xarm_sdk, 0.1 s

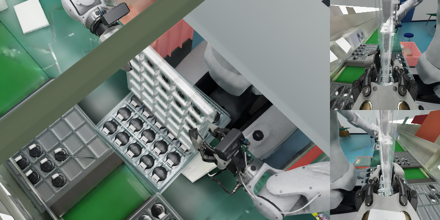R 275 -116 289, 9 100 0, 99 -9 4, 23. L 277 119 285, 9 -100 -1, -100 -9 -4, 24. Camera 515 257 1150, -23 -25 -94, -73 68 0
right.set_servo_cartesian([275.5, -116.4, 289.4, 93.5, -87.7, 171.1])
right.set_gripper_position(166)
left.set_servo_cartesian([277.4, 119.1, 284.8, -105.4, -87.6, -159.6])
left.set_gripper_position(168)

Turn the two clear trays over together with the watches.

right.set_servo_cartesian([275.2, -117.6, 289.8, 261.0, -83.3, 2.7])
right.set_gripper_position(0)
left.set_servo_cartesian([276.2, 117.5, 290.5, -265.1, -83.4, 0.6])
left.set_gripper_position(0)
